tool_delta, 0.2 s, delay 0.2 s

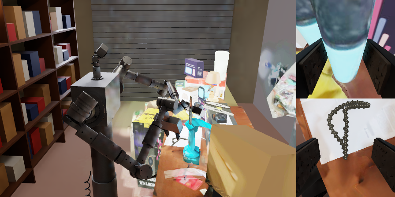R 145 708 1312, 28 87 41, 83 -1 -56, 61. L 361 722 1665, 47 54 70, 79 11 -61, 41. Base. Head 12 42. Camera 781, 0 34 94, 100 0 0

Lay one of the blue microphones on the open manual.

R500500500500500500499 L506497486501501500459 E500500
